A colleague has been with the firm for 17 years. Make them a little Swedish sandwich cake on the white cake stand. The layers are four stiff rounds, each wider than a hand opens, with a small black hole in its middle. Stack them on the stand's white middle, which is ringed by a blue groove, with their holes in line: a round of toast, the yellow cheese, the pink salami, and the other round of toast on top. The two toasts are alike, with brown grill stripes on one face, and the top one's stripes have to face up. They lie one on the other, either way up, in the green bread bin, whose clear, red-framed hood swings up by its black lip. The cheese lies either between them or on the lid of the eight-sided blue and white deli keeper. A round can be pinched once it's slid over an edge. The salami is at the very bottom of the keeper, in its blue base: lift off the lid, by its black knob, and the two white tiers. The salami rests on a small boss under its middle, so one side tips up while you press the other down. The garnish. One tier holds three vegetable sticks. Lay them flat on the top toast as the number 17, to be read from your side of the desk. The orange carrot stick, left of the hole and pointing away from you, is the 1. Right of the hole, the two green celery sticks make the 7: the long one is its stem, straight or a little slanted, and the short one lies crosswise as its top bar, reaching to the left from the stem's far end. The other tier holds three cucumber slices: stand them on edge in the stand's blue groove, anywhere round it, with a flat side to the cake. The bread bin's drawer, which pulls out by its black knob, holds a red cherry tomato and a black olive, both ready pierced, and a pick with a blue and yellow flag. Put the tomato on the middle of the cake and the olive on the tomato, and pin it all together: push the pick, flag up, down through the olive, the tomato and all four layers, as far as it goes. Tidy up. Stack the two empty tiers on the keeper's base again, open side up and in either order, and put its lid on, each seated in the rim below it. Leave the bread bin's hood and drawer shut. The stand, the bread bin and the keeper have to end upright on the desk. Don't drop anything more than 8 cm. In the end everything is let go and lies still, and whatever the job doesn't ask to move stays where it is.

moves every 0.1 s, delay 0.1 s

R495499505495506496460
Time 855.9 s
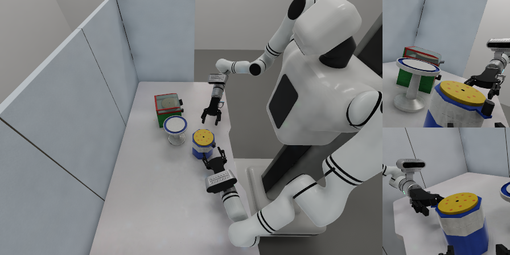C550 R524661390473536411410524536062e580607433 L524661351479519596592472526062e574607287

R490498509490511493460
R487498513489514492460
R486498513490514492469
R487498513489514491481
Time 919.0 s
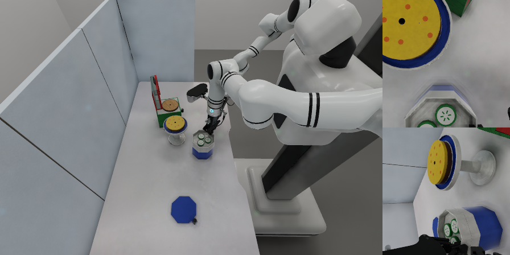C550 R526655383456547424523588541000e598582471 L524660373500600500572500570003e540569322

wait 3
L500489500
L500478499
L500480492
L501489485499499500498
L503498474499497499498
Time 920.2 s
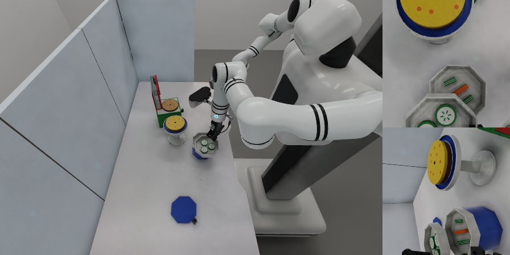C550 R526655383456547424523588541000e598582471 L527654359501600500569500573003e536569307

L504503471500497500498
L505506462500497500498
L502504473
L502508475500497500498
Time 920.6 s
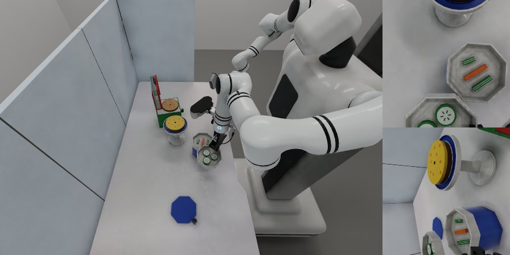C550 R526655383456547424523588541000e598582471 L529656348501600500566500575003e537570295

L503512471500496500498
L504515465499496500498
L502509478
L503514481500497500498
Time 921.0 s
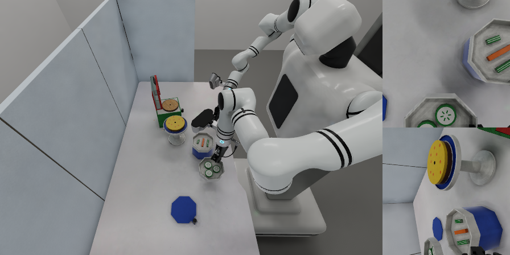C550 R526655383456547424523588541000e598582471 L530660337501600499563500578003e540573285

L503521479501497500498e515516479
L504525473500497500498e518518477
L503517483
L503515487500498500498
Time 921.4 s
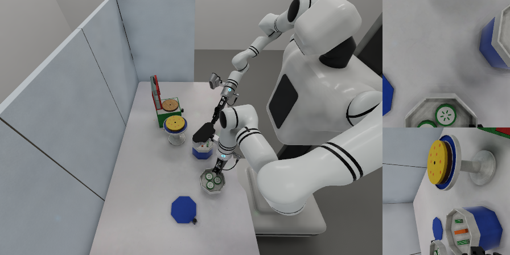C550 R526655383456547424523588541000e598582471 L531668328500600500560500580003e544578278

L502515489
L503516488
L501513491500498500498
L501509493
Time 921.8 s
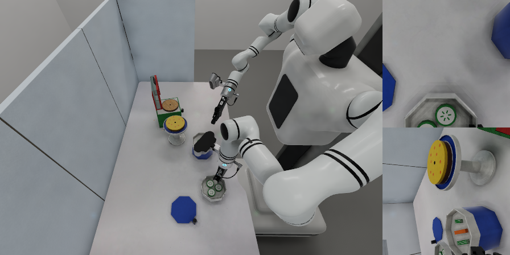C550 R526655383456547424523588541000e598582471 L532674324500600500559500581003e547580274

L501508496
L500507498
L500507500
L501507501
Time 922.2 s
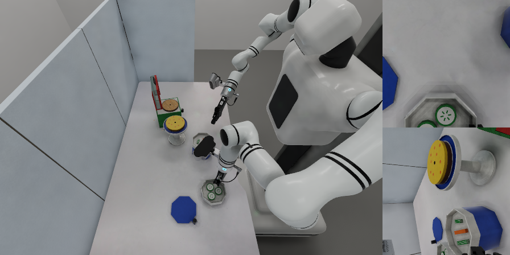C550 R526655383456547424523588541000e598582471 L532677322500600500558500582003e549582273

L502507500
L501507500
L501506501
L501503502
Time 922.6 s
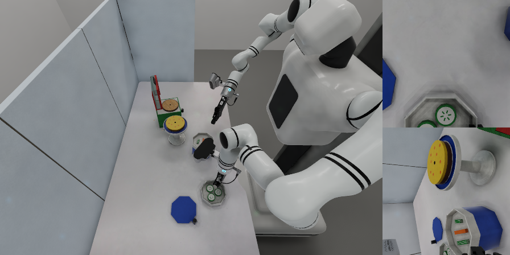C550 R526655383456547424523588541000e598582471 L532680321500600500558500582003e550583274

L501501502
L501501502
L501501502
L501501502
L501501502
L501501502
L501501501
L501501502
L501501502
L501501502
L501501502
L501501502
L501501502501500500514
L501501502501500500512
L501500501500500500509
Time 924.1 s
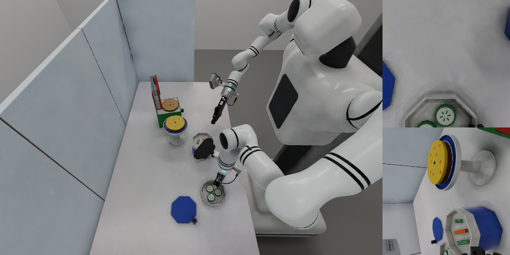C550 R526655383456547424523588541000e598582471 L532680322500600500558500582009e550583274

hold
hold
hold
L501487501
L500475502
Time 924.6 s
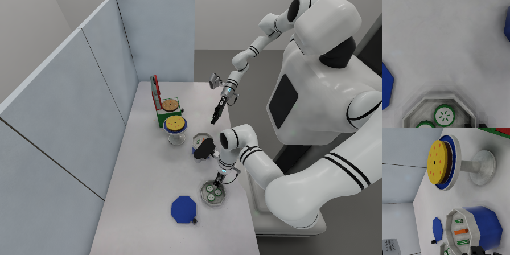C550 R526655383456547424523588541000e598582471 L533680322500600500558500582014e549583274

L496474509500502500500
L496479516
L496481527500503500500
L497483533500504500500
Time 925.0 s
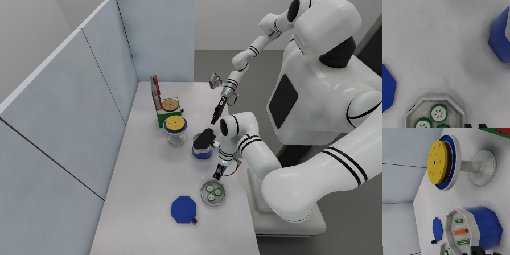C550 R526655383456547424523588541000e598582471 L532670327500600500559500581014e546579277

L496484534500503500500
L498489523e494501521
L498488523500503500500e495501521
L498487527500503500500
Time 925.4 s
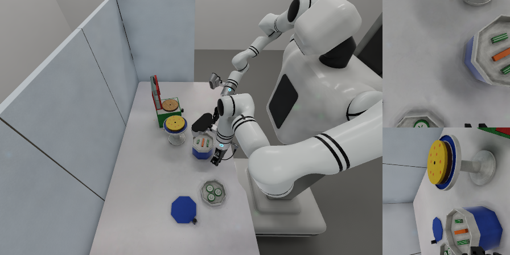C550 R526655383456547424523588541000e598582471 L530664338500600500562500578014e541578287

L497484535501504500500
L499489523
L498491524500503500500
L497492529499503500500
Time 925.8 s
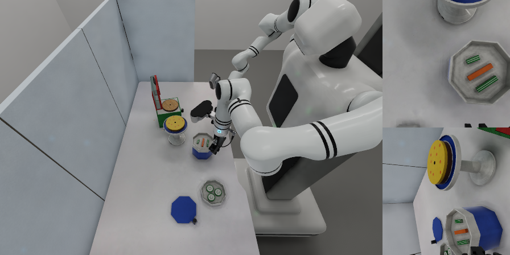C550 R526655383456547424523588541000e598582471 L528659349500600500565500576014e539575297

L497491535500504500500
L499494525500503499500
L499499521500503500500
L499503520
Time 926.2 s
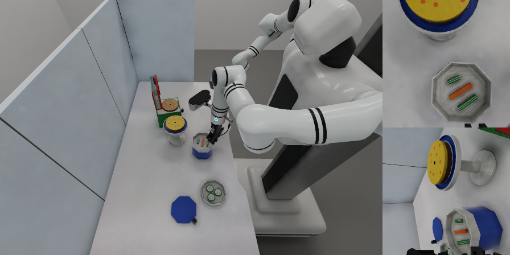C550 R526655383456547424523588541000e598582471 L527657360500600500568500573014e538573308

L499504520501502500500
L499503516
L499502513500501500500
L500502511
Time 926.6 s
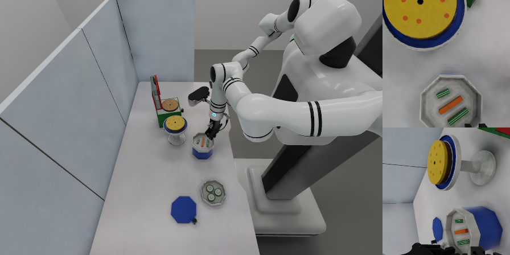C550 R526655383456547424523588541000e598582471 L526658366500600500570500572014e539572315

L500501509500502499500e499491509
L500501508e499490507
L497500508
L497501506
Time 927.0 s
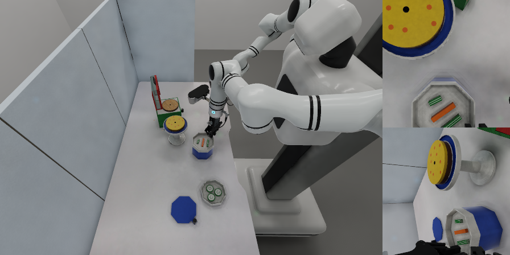C550 R526655383456547424523588541000e598582471 L525659370501600499571500570014e539569319

L500501507
L501500505
L501500502
hold
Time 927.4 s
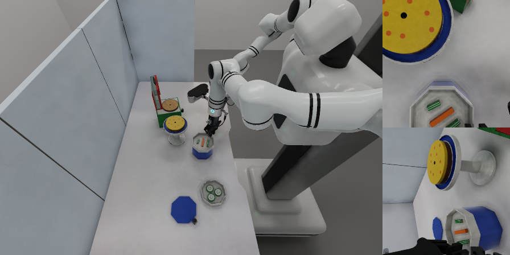C550 R526655383456547424523588541000e598582471 L525659371501600499571500570014e540569321

hold
L498505502
L497508504501501500500
L498509504
L499508502
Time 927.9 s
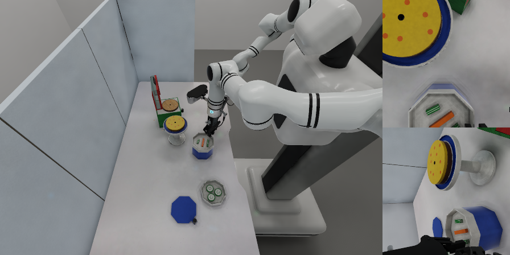C550 R526655383456547424523588541000e598582471 L525661372501600500572499570014e540570322

L499505501
L499505501e499495503
L499506500e499495502
L498505501
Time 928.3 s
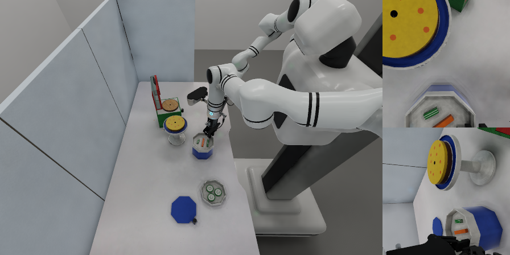C550 R526655383456547424523588541000e598582471 L525664373501600500572499569014e541570323

L498505500
L500503500
hold
hold
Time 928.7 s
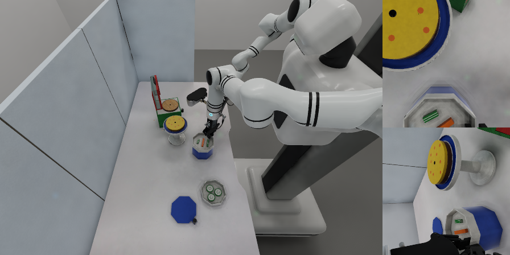C550 R526655383456547424523588541000e598582471 L525665373501600500572499570014e541570324

hold
L499501499500500501486
L499500500500500501486
L499500500500500500495
L499499500
